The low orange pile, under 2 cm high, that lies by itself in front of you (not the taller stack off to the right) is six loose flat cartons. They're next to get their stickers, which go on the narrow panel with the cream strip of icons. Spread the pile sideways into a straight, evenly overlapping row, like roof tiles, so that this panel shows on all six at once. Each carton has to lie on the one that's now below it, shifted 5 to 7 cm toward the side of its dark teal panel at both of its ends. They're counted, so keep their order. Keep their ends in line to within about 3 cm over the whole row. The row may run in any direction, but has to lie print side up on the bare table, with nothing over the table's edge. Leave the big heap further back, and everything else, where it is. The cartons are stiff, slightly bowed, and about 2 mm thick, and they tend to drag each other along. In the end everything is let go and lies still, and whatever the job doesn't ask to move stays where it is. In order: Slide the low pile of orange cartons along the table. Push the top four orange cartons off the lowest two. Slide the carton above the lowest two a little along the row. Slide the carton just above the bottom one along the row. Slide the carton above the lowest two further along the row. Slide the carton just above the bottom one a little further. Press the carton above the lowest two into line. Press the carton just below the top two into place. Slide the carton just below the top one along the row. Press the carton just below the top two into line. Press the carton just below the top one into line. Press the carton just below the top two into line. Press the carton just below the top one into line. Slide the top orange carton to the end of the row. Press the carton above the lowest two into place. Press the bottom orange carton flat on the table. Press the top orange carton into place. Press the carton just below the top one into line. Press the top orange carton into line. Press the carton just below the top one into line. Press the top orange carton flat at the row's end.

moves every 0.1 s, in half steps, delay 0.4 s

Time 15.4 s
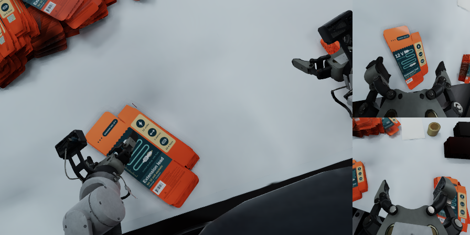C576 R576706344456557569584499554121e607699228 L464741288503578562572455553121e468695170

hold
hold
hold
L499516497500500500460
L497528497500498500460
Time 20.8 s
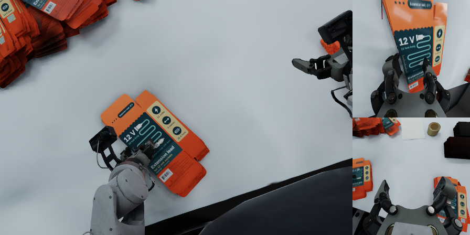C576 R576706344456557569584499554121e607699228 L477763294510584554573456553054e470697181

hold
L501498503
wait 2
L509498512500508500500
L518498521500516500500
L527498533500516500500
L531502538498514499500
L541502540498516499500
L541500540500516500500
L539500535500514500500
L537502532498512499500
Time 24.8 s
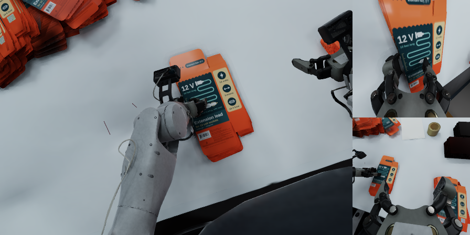C576 R576706344456557569584499554121e607699228 L513763324534584543589456514054e475688223

hold
hold
hold
hold
R483530500492506499460
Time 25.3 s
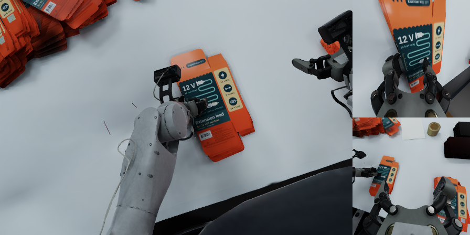C576 R576706344456557569584499554121e606699228 L513762325534583543589456514054e474688223

R468558501483512500460
R447584501474514502460
R444594502470516500460
R442602501468518501460
R446604502465522503460
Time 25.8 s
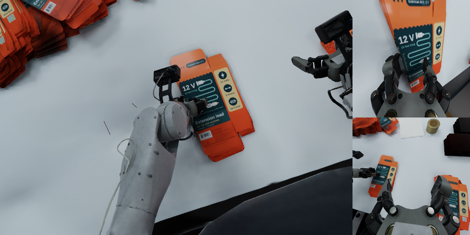C576 R575710344459560569586500551099e604700228 L513762325534583543589456514054e474688223

R451604500463522502460
R458600500466520501468
R468592501468518501485e468494544
R477584500468518501500e475490546
R487568502473516499500
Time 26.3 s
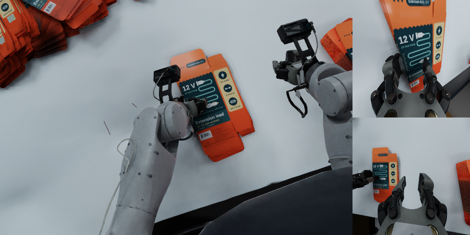C576 R564736345471579555594512532024e593701234 L513762324534584543589456514054e474688223

R491556501478514501500
R494530500489508500500
R497508501
hold
hold
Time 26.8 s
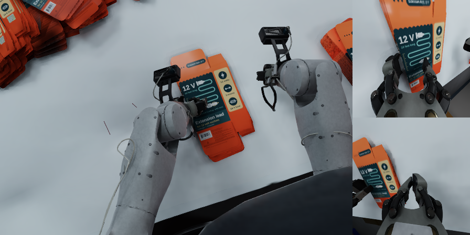C576 R559757344479591536598518511000e585700244 L513762324534584543589456514054e474688223

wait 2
R498502499500498500500 L494492498
R498506499 L487482495
R499508502 L483466494503498503500
R499508502 L481458493506496506500
R499506502 L478448490511496510512
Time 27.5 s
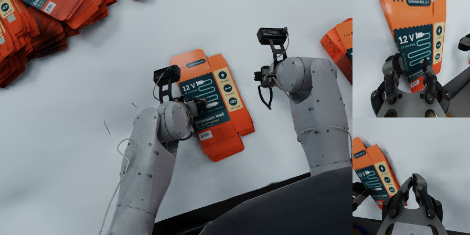C576 R558760344480592533598519508000e584699246 L513762324534584543589456514054e473689222

R500506500 L470444488511496512512
R500506500 L460438482512498513520
R498508499 L451432483514496515514
R498508499 L438430476513494517520
R498508499 L433428472514496515514
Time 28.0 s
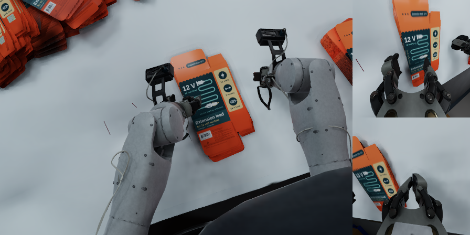C576 R558762344480592533598518509000e583699246 L507752323528583548591461515062e469692216

R498506499 L416430467516496516520
R498506499 L404430464515494518513
R498508499e511500504 L393432461514492520519
R498508499e511500504 L387434459515492518514
R506510500 L379440453513494517514
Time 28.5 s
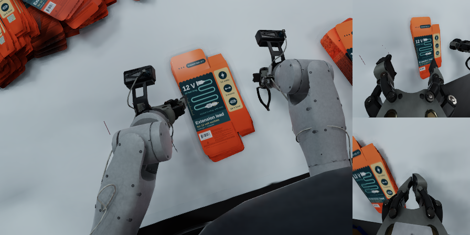C576 R558764344480592533598518509000e584699246 L492735317514580558595473515092e459694205

R504514499 L374444449513494517507e428472426
R503512499 L372450449513494517500
R500508500 L372454449513494517500
R500506500 L375460450512492515500
R501506498 L379466451510494514500
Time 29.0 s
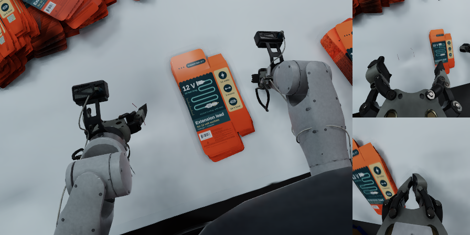C576 R557766344480592533598519509000e585699247 L463718307498573568597486518118e443691190

R501508498 L392472456508496513500
R501512496 L401476461507494511500
R502510494 L445486476504496506500
R503510492 L480496491
R503510492
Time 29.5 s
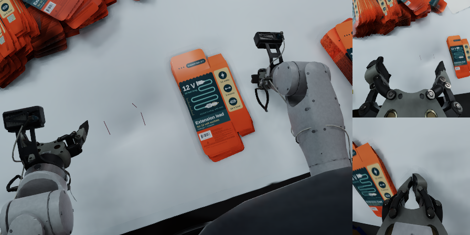C576 R557767345480592534598519509000e585699247 L432707295486565575598497521120e431682171

R503510491
R503510491
R503510491
R503510491
R503510491
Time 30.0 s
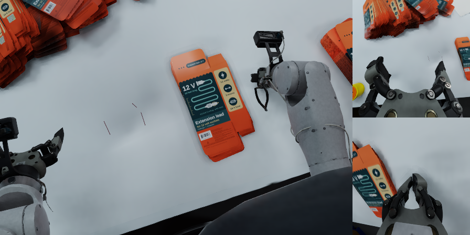C576 R557767346479592534598519509000e584699247 L422705291482562576597500523120e429679164

R503510491
R503510491
R503510491
R503510491
R503510491
R503500491
R503492491
R504492495
R502496501
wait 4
R477500498
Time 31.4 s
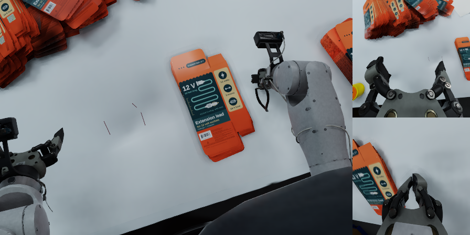C576 R557766344479592533598519509000e584699246 L422705291482562576597500523120e429679164

R448502497
R404500477
R379500460
R387496459
R411492465
R439490474
R450486480
R450488480
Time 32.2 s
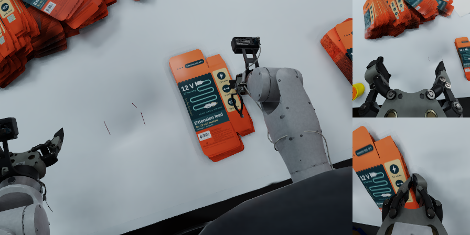C576 R540766340481592534598518508000e577699244 L422705291482562576597500523120e429679164

R438490476
R431492474
R430492471
R453482482
R477470492e508502507
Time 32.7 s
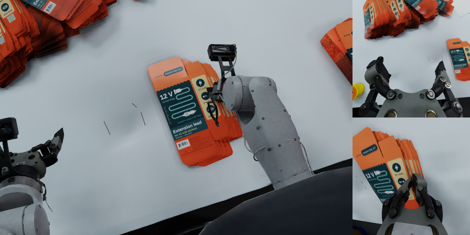C576 R526763334480592533598518508000e570698241 L422705291482562576597500523120e429679164

R515472505499480508540e545510516
R540478512499460515540
R579496521498458516540
R591506523496456518525
R600516529499470510512
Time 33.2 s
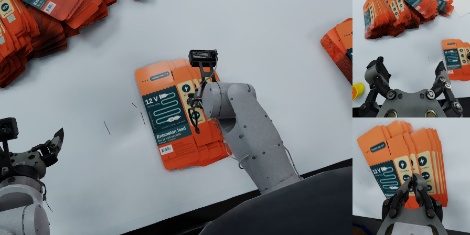C576 R514759329477592531597521512005e568697241 L422705291482562576597500523120e429679164

R592518534501484504500
R560520523499494502500
R538518518
R516514508e519496511
R509510505e516496510
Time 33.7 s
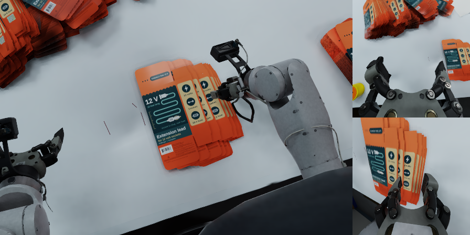C576 R531760333455588517583534545054e584698247 L422705291482562576597500523120e429679164

R505508504
R499504502
R499504502
R499504502
hold
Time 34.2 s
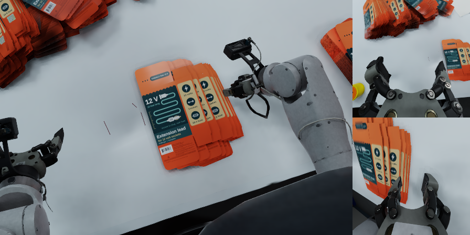C576 R538764335454587516582535545054e589697251 L422705291482562576597500523120e429679164

hold
hold
hold
hold
hold
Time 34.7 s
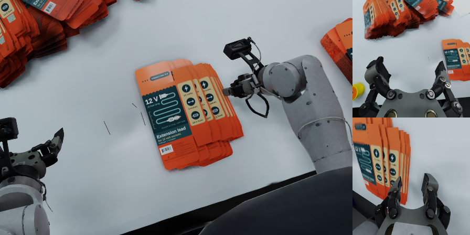C576 R538764336454587517582535545054e589697251 L422705291482562576597500523120e429679164

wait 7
R501504498
R501506498
R501506498
R501506496
R501506496
R502506494
R502506494
R502506494
R502506494
R502506494
R502506494
R502506494
R502506494
R502506494
R502506494
R494496492
R488484487
R467484480
R450484478
R454492480
R467494486
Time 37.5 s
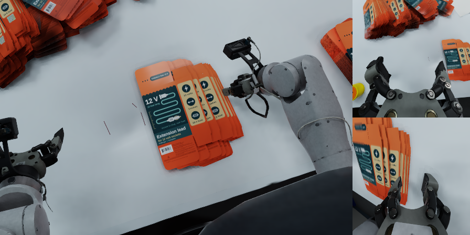C576 R538764335454588516582535545054e588697251 L422705291482562576597500523120e429679164

R483494494
R490494499e506500502
R497494503e509498505
R501494504
R498494506
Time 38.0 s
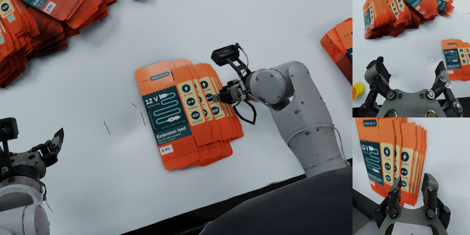C576 R530763331455588516582534545054e586698248 L422705291482562576597500523120e429679164

R496494505
R497494503
R499496504
hold
hold
